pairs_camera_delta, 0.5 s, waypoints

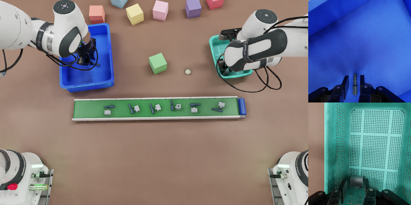R 319 -143 1109, -9 36 93, 97 -18 16, 33. L -281 -191 1141, 2 34 94, 36 -88 31, 22. Camera 1038, -2 -34 -94

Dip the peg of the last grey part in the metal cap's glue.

R: position x=+0 y=+4 z=+14 rotation rx=+0.0 ry=-0.1 rz=-0.4 grip=+1 | L: position x=+0 y=+0 z=+0 rotation rx=+0.0 ry=+0.0 rz=-0.1 grip=+1
